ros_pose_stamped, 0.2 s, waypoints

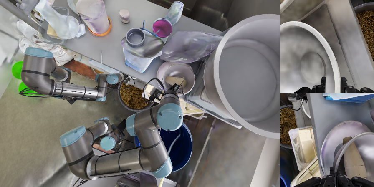R 572 -339 567, 42 7 -90, 89 16 43, 4. L 538 7 78, 46 1 -89, -89 -2 -46, 30. Camera 413 -270 1187, 6 6 -100, 70 -72 0
right_pose: {position: {x: 0.5717, y: -0.3394, z: 0.5668}, orientation: {x: 0.628, y: 0.747, z: 0.167, w: 0.141}}
right_gripper: {position: 0.0039}
left_pose: {position: {x: 0.5383, y: 0.0068, z: 0.0785}, orientation: {x: -0.693, y: 0.680, z: -0.169, w: 0.170}}
left_gripper: {position: 0.0302}

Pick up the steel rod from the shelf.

right_pose: {position: {x: 0.5717, y: -0.3395, z: 0.5676}, orientation: {x: 0.623, y: 0.751, z: 0.168, w: 0.141}}
right_gripper: {position: 0.0001}
left_pose: {position: {x: 0.5312, y: 0.0069, z: 0.0935}, orientation: {x: -0.693, y: 0.680, z: -0.168, w: 0.170}}
